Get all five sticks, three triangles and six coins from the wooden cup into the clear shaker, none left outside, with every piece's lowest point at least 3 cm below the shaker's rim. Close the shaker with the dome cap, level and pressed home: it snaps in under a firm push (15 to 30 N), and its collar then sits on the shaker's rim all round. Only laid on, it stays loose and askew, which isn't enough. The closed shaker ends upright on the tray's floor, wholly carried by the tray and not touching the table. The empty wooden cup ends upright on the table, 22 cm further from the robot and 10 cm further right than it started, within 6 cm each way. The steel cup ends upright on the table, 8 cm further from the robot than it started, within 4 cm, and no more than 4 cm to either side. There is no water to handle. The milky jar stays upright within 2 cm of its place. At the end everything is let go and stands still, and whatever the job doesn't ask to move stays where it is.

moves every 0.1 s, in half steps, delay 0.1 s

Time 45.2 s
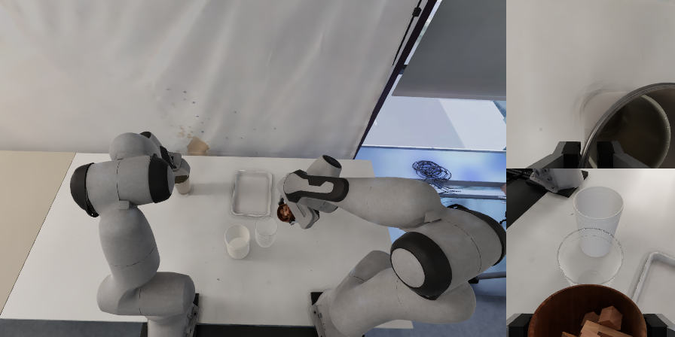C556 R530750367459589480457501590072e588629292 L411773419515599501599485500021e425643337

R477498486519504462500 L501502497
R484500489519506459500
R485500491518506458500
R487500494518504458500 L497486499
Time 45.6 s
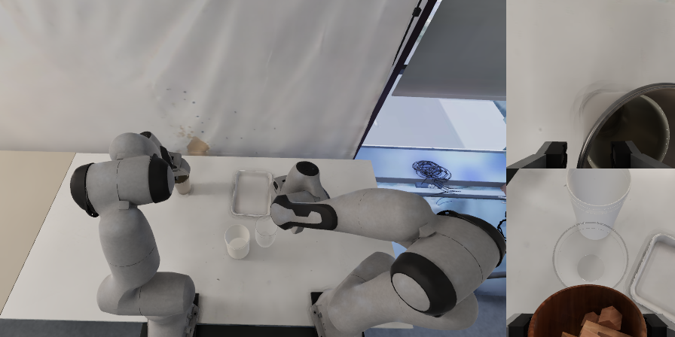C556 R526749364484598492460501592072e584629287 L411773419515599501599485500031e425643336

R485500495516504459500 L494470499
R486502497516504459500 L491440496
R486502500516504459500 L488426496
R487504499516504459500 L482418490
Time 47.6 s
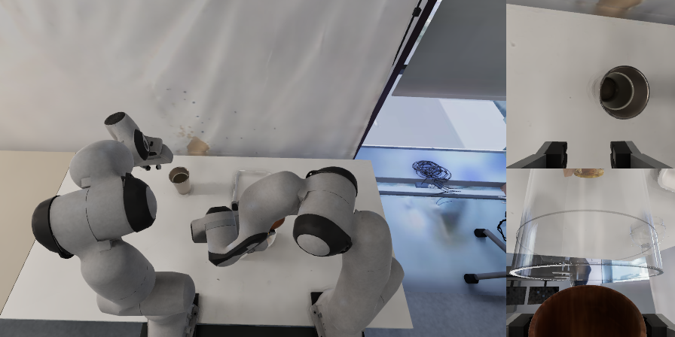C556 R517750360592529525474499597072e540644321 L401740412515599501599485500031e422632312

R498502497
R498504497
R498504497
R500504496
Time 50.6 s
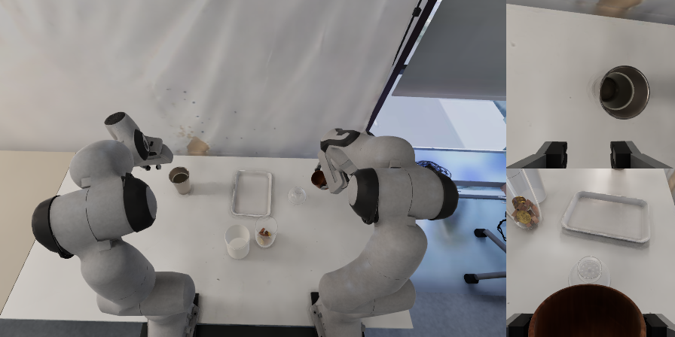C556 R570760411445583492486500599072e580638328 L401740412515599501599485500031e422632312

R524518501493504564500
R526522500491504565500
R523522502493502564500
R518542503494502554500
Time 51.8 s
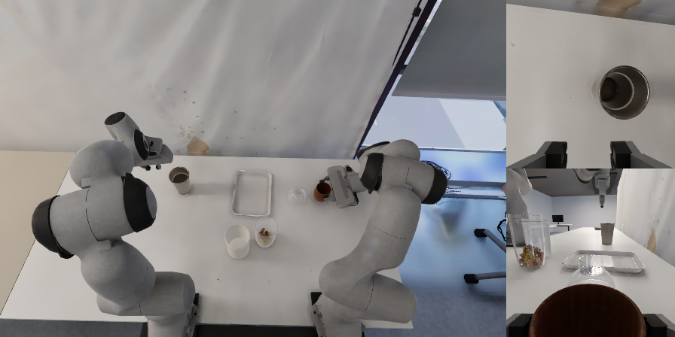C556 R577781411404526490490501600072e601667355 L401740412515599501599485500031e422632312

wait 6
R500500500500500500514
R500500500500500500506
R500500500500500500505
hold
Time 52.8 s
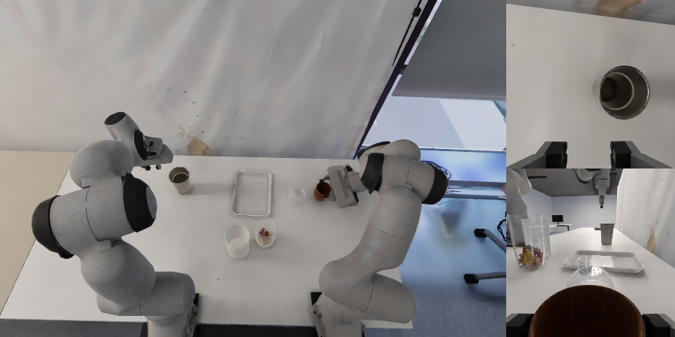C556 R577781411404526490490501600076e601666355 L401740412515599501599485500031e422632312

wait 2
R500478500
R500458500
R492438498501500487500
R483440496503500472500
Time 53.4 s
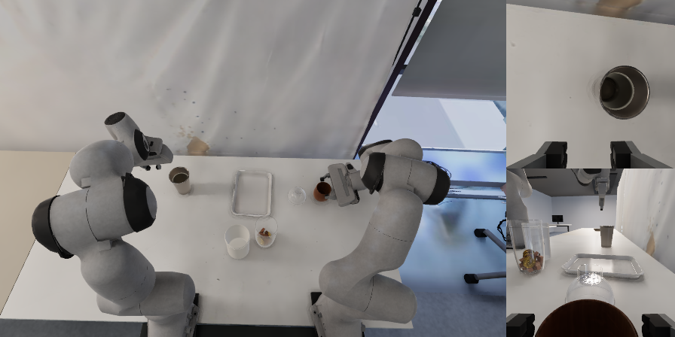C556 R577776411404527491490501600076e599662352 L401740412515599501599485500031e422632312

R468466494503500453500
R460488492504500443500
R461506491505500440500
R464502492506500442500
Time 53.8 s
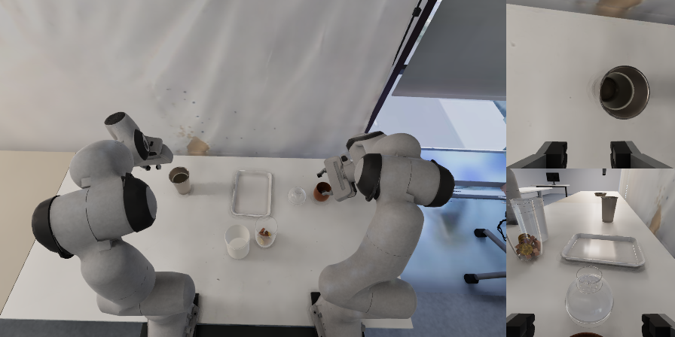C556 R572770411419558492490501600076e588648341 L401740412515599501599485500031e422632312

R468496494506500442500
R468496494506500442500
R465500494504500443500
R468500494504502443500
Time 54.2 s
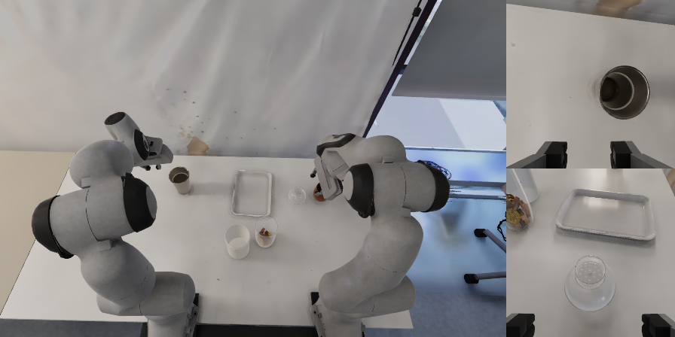C556 R565769410450586495490500599076e577639331 L401740412515599501599485500031e422632312

R469498496505502440500
R471494495505500440500
R478496495503500453500
R489496498503502463500
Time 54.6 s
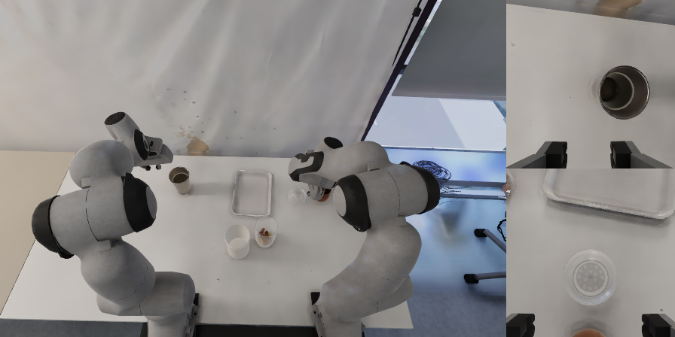C556 R558768409488599499490500599076e570637326 L401740412515599501599485500031e422632312

R503498501500502481500
R500500500500502493500
hold
hold
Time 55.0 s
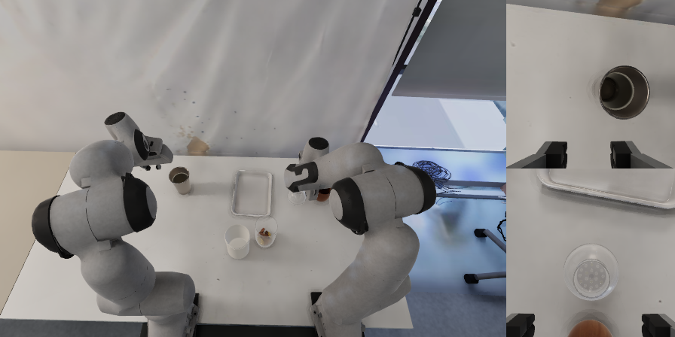C556 R557768409500600500491500600076e568637325 L401740412515599501599485500031e422632312

hold
hold
R487520501500500500494
R472542501500500500494
R465566501500500500487
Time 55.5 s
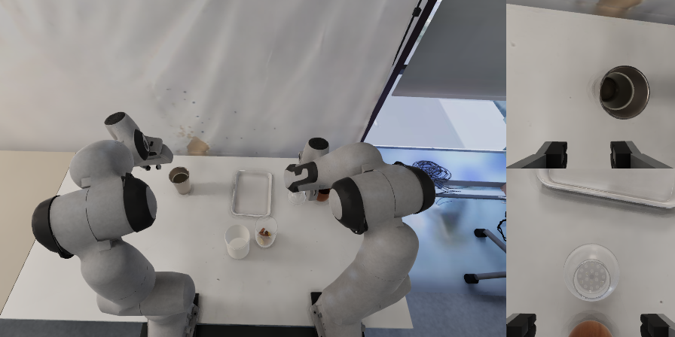C556 R556770408500600499491501600070e567637326 L401740412515599501599485500031e422632312

R471572502500500500494
R487552506500500500493
R496532505501500502506
R500510504
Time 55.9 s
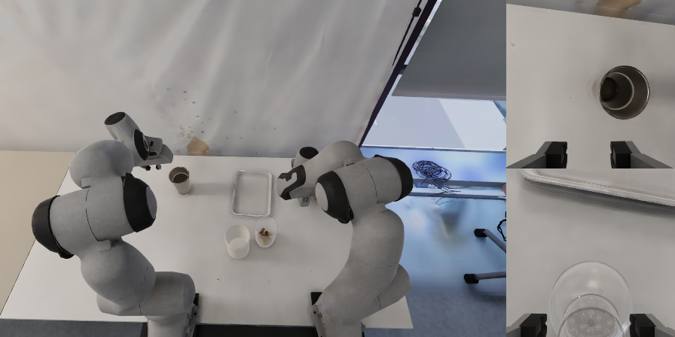C556 R551782408500600499490501600059e562643335 L401740412515599501599485500031e422632312

hold
hold
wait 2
R500502500500500500491
R500502500500500500491
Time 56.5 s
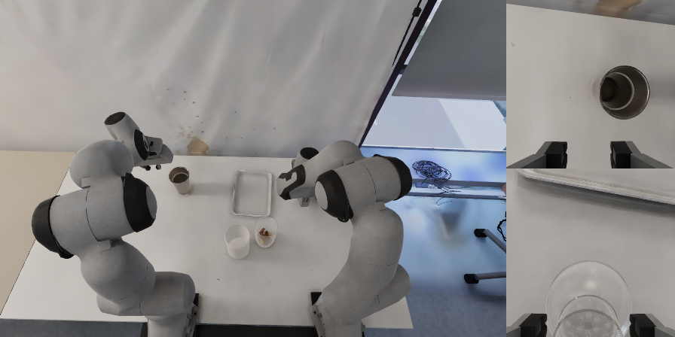C556 R552783409499600500490500600056e562644336 L401740412515599501599485500031e422632312

R500502500500500500483
R500500500500500500483
R500500500500500500483
R500500500500500500483
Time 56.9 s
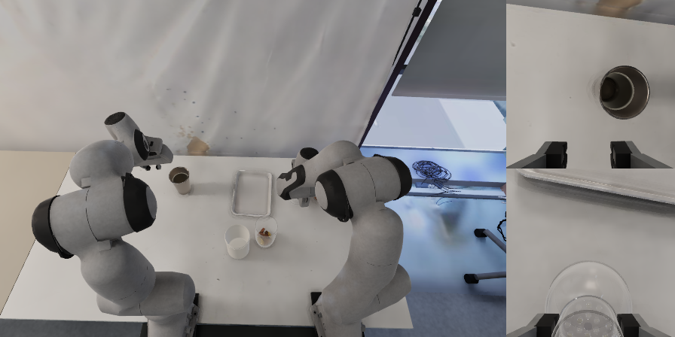C556 R551783409499600500490500600041e562644336 L401740412515599501599485500031e422632312

R500500500500500500491
R500500500500500500491
R497472495500500500491
R491444489
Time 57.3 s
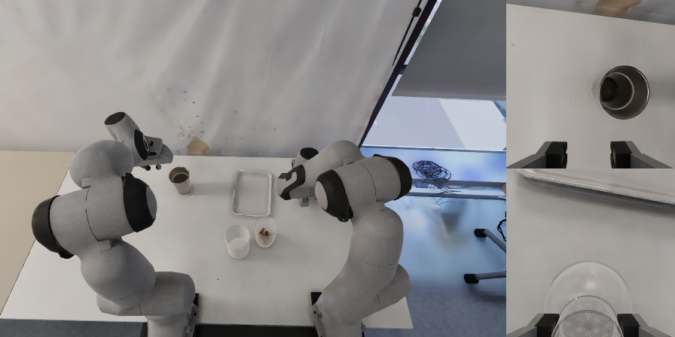C556 R551783409499600500491500600041e563643334 L401740412515599501599485500031e422632312

R479398471
R472376456
R458382434
R449400419
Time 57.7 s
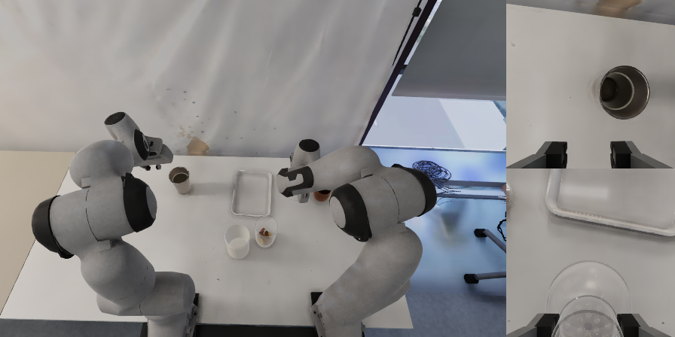C556 R546763403499600500490500600041e568634319 L401740412515599501599485500031e422632312

R438418409
R435420409
R432430404
R430444397
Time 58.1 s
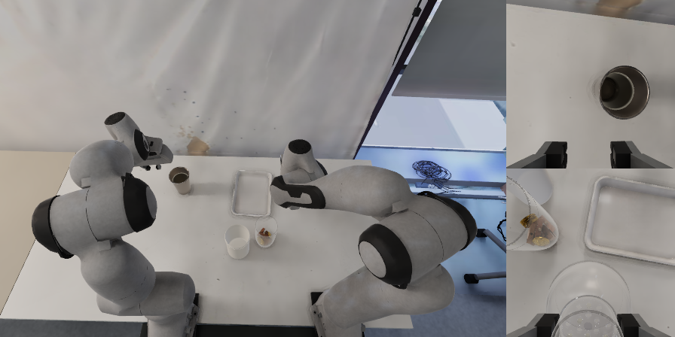C556 R533745386499600500490500600041e575629297 L401740412515599501599485500031e422632312

R423476390
R420494389
R436508410
R454506435
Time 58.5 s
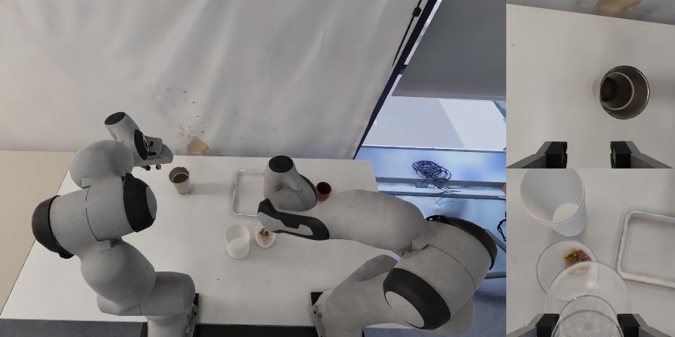C556 R517740364500600500490500600041e580629283 L401740412515599501599485500031e422632312

R483502473
R496500490
hold
hold
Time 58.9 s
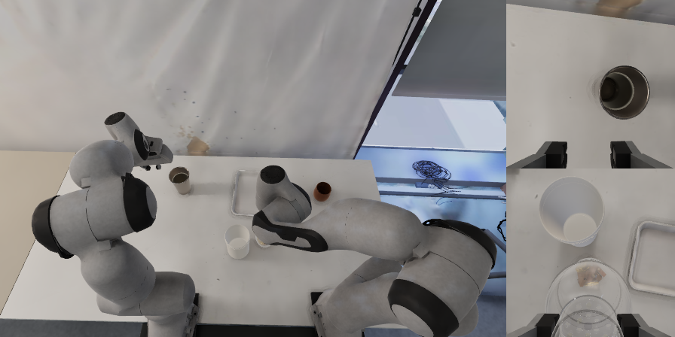C556 R513741359500600500491500600041e581629281 L401740412515599501599485500031e422632312

hold
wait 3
R500506500
R503514501
R503520501
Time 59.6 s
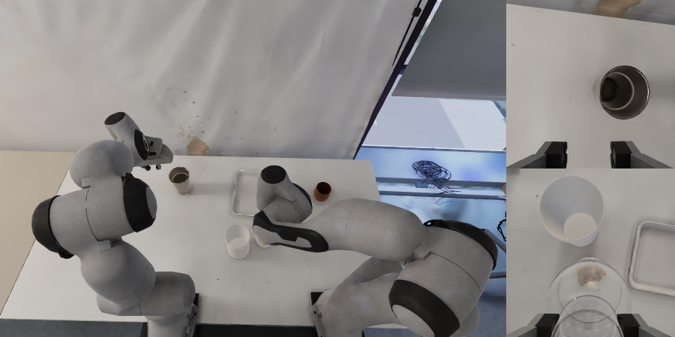C556 R514741358499600500490500600041e581629281 L401740412515599501599485500031e422632312

R499522503
R498518504
R498516504
R498510501
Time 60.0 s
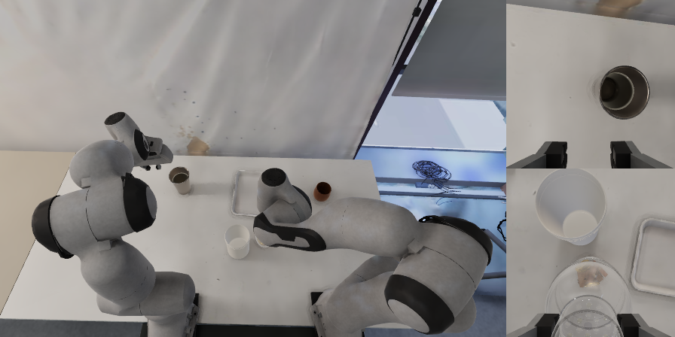C556 R514744358499600499491500600041e579629283 L401740412515599501599485500031e422632312

R498506501
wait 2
R498506501
R498512501
R498516501
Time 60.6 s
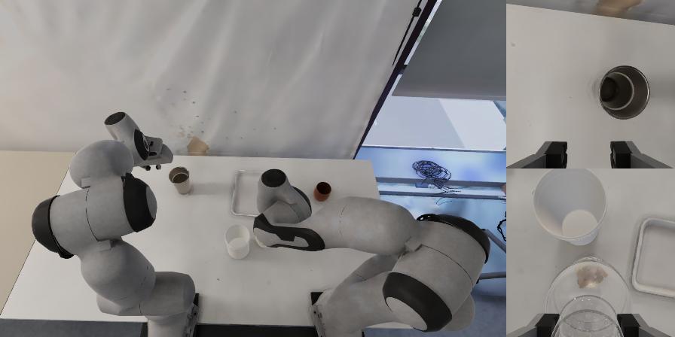C556 R514746358499600500490500600041e579629284 L401740412515599501599485500031e422632312

R498518501
R498514501
R500514500
R502514499
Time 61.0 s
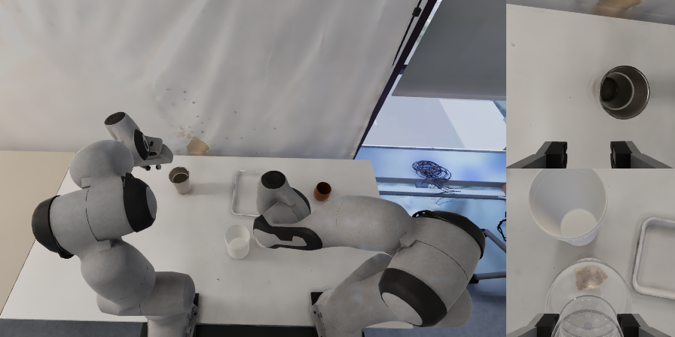C556 R513748359499600500490500600041e577629286 L401740412515599501599485500031e422632312

R502512499
R502510499
R502510499
hold
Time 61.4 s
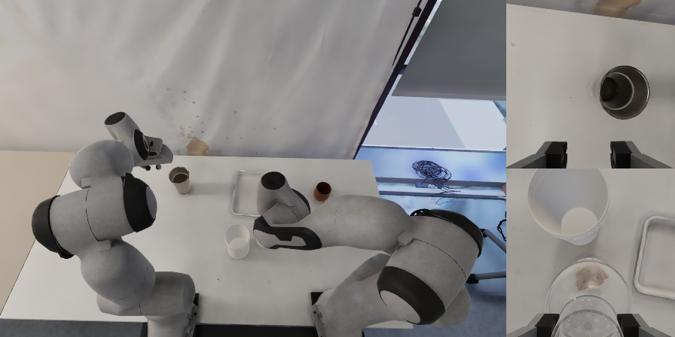C556 R514749358499600499490500600041e577629287 L401740412515599501599485500031e422632312

hold
hold
R501492502
R501482502
R501466502
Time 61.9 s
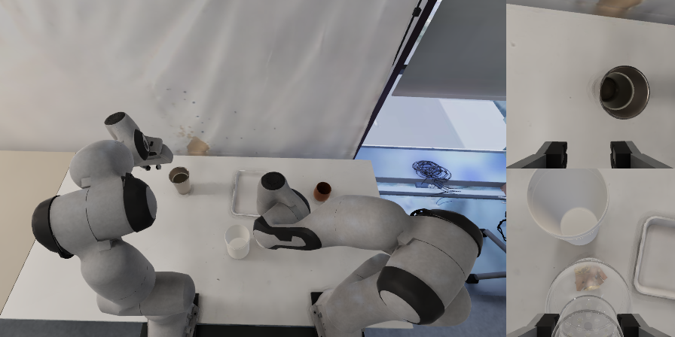C556 R514749359499600500491500600041e577629286 L401740412515599501599485500031e422632312

R500454500
R500468500
R502488499
hold
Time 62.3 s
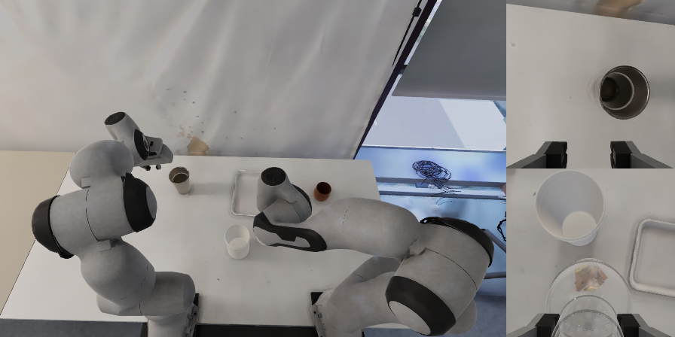C556 R514743359500600500491500600041e580629283 L401740412515599501599485500031e422632312

hold
R498494501
R498494501
R500496500
hold
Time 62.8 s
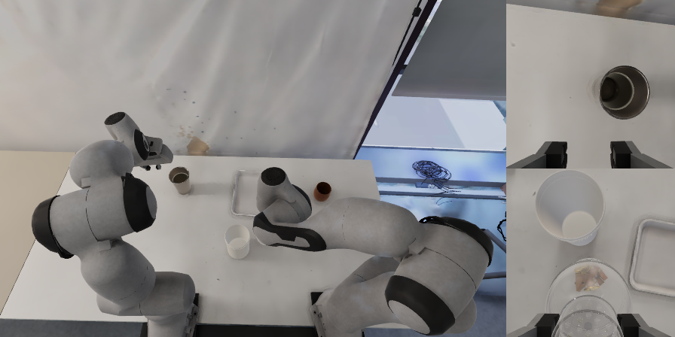C556 R514743359499600500491500600041e580629283 L401740412515599501599485500031e422632312

hold
hold
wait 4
R498496523
R496492545
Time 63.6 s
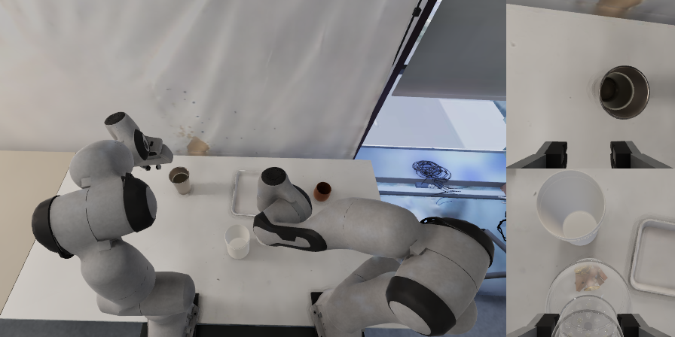C556 R514743359499600500490500600041e579629284 L401740412515599501599485500031e422632312

R494486587
R493484609
R486484620
R480488614
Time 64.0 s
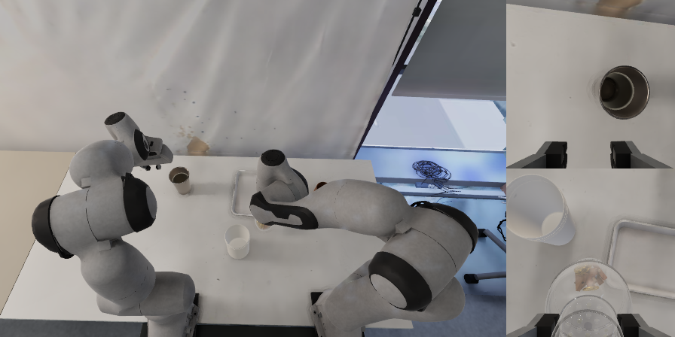C556 R513740376499600500491500600041e574629293 L401740412515599501599485500031e422632312

R470496609
R465500610
R466510600
R468518587
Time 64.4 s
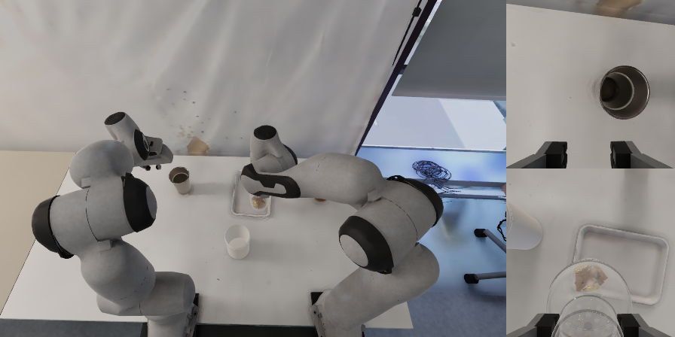C556 R507739398499600500491500600041e565631309 L401740412515599501599485500031e422632312

R482538550
R492550524
R499544506
R499530506
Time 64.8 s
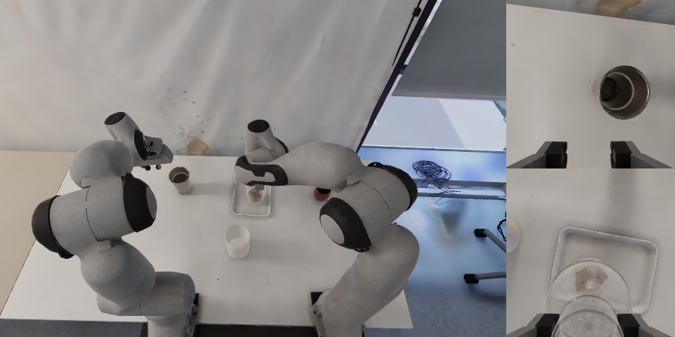C556 R504746407499600499491501600041e559636319 L401740412515599501599485500031e422632312

R499510503
R499504503
hold
hold
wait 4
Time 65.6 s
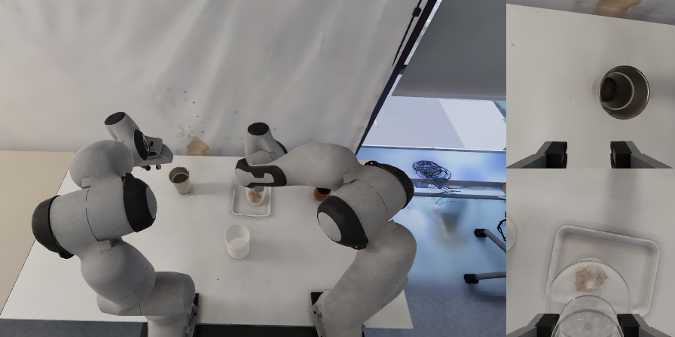C556 R504748407499600499490500600041e558636321 L401740412515599501599485500031e422632312

hold
R500502500500500500526
R500502500500500500526
R500502500500500500520
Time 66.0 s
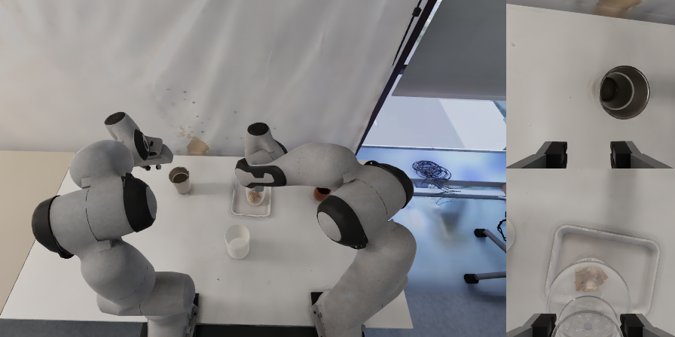C556 R504748407499600500490500600046e558637321 L401740412515599501599485500031e422632312

hold
hold
hold
hold
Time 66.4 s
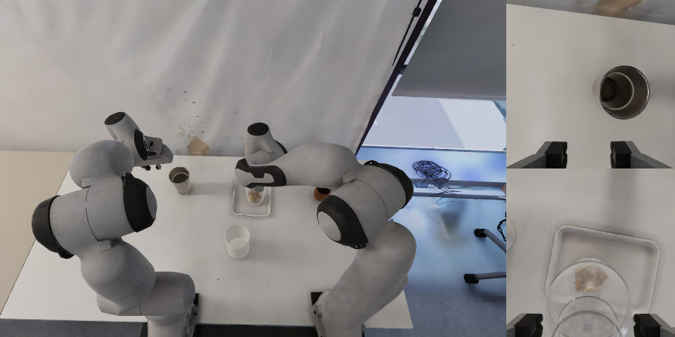C556 R503749407499600500490500600065e558637321 L401740412515599501599485500031e422632312

hold
R500484500
R500470500
R507442496
R511426491
R531430478
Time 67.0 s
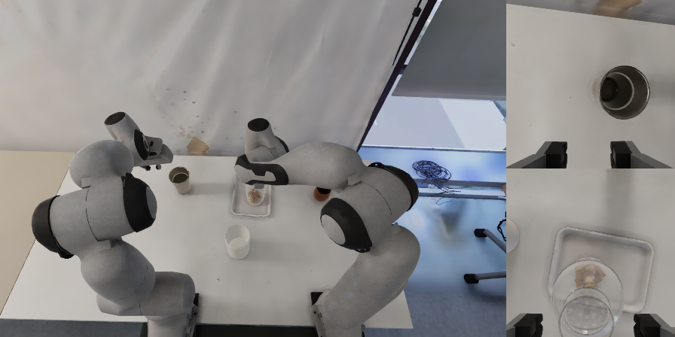C556 R504741408499600500491500600065e560635317 L401740412515599501599485500031e422632312

R548442467
R552466467
R541476472
R516490485
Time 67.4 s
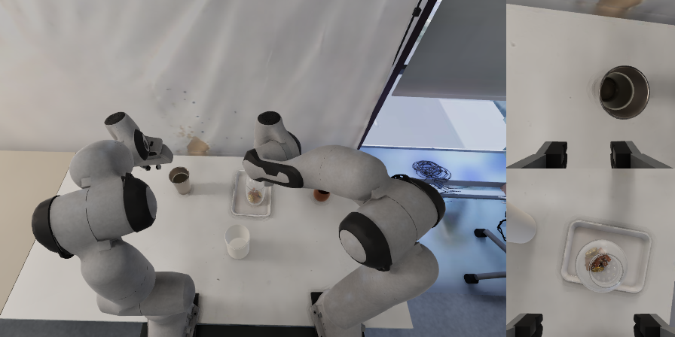C556 R512731403500600500491500600065e567631308 L401740412515599501599485500031e422632312

R505498492
hold
hold
hold
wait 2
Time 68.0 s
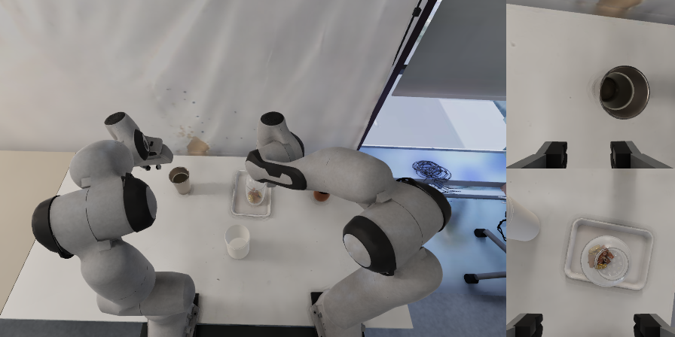C556 R514730401499600500491500600065e568630306 L401740412515599501599485500031e422632312

hold
hold
hold
hold
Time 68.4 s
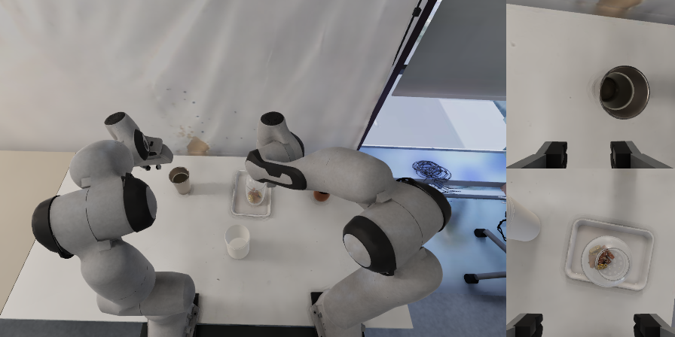C556 R514730401499600500490500600065e568630306 L401740412515599501599485500031e422632312

hold
hold
hold
hold
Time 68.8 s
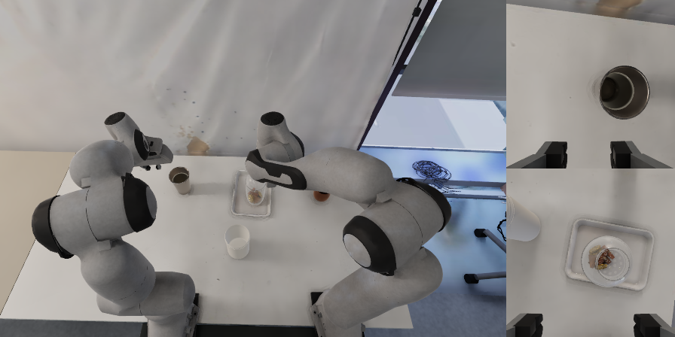C556 R514730401499600500490500600065e568630306 L401740412515599501599485500031e422632312

done
